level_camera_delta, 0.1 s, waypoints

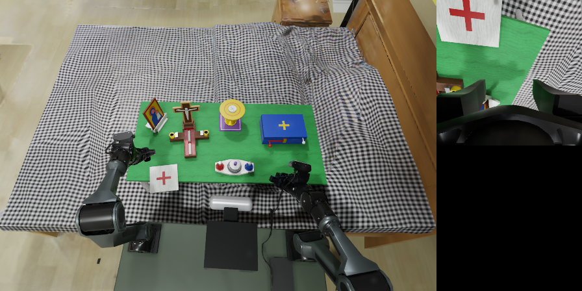R 263 931 364, -17 75 64, -93 -33 14, 34. L -313 937 443, -10 93 35, -97 -1 -26, 65. Camera 1347, 1 88 47, 100 -2 0

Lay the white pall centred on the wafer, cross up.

R464508501501499511499 L479480496506501502501
